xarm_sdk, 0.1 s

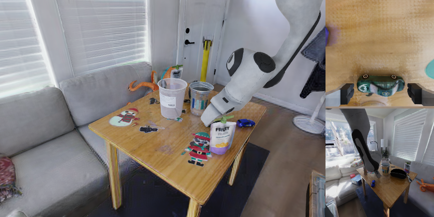R 505 -20 24, 40 -11 -91, 27 96 1, 78. Camera 332 592 431, 49 -71 -52, -82 -57 1
arm.set_servo_cartesian([504.9, -20.2, 23.6, 179.6, 24.6, 164.0])
arm.set_gripper_position(850)

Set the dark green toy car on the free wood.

arm.set_servo_cartesian([508.0, -20.5, 17.9, 180.1, 25.1, 164.1])
